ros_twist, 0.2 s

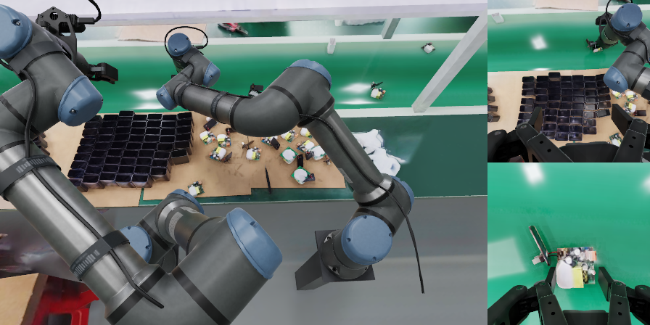R 717 204 12, 28 3 -96, 9 -100 0, 56. L 372 366 429, 50 3 -87, 0 -100 -4, 88. Camera -173 12 994, 46 -1 -89, -4 -100 -1

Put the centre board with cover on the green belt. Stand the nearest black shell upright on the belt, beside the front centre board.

right_twist: {linear: {x: -0.019, y: -0.002, z: 0.043}, angular: {x: 0.00, y: -0.01, z: 0.00}}
right_gripper: {position: 0.056}
left_twist: {linear: {x: 0.000, y: 0.000, z: 0.000}, angular: {x: 0.00, y: 0.00, z: 0.00}}
left_gripper: {position: 0.088}
